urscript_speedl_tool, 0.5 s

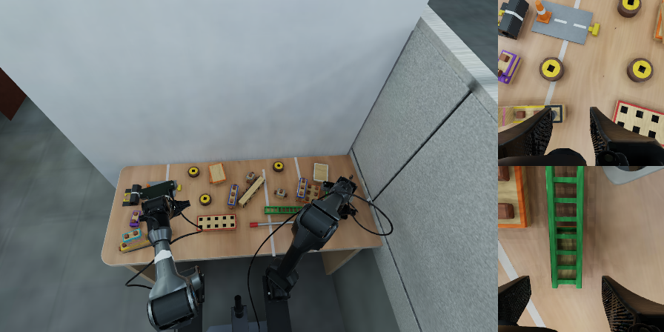R 323 981 422, -1 100 -2, 96 0 -27, 68. L -282 860 383, -14 92 36, 93 0 36, 37. Camera 1026, 0 83 56, 100 0 0

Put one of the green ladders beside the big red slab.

speedl(in_tool([0.000, 0.001, 0.035, 0.00, 0.00, 0.00]), a=5) # right
rq_move(81) # right
speedl(in_tool([0.000, 0.000, 0.000, 0.00, 0.00, 0.00]), a=5) # left
rq_move(156) # left
